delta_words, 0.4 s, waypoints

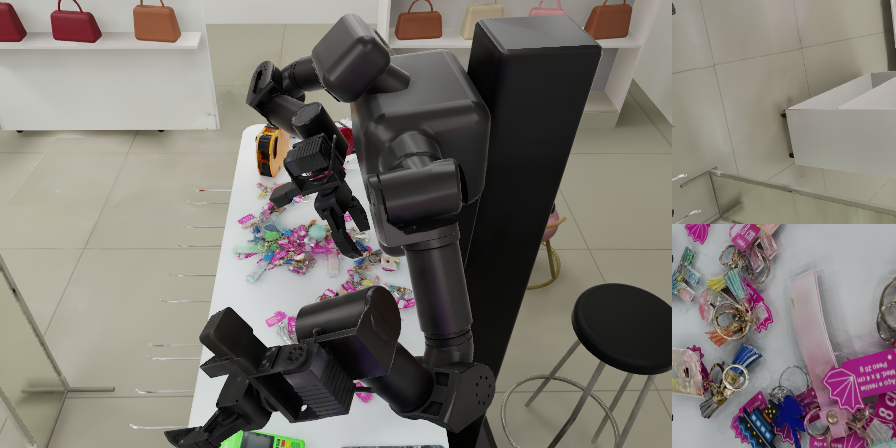R 65 911 968, 49 86 -11, 24 -1 97, 85. L -212 749 464, -79 58 22, 27 0 96, 103. Camera 989, 0 66 75, 100 -1 0

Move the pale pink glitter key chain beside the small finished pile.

R left 8 up 8 near 12 ccw 1 tipleft 4 open 18
